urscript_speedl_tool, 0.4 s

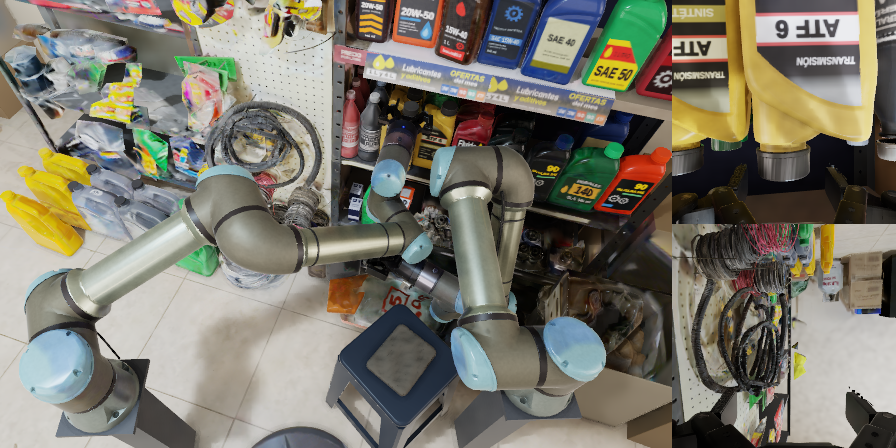R 78 1020 681, -84 -7 54, -54 -5 -84, 87. L 202 805 977, 27 8 96, -96 -5 27, 66. Camera 1635, 0 81 59, 100 0 0

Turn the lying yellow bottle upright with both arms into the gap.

speedl(in_tool([0.000, 0.000, 0.000, 0.00, 0.00, 0.00]), a=5) # right
rq_move(0) # right
speedl(in_tool([-0.010, 0.011, -0.058, 0.00, 0.00, 0.00]), a=5) # left
rq_move(62) # left
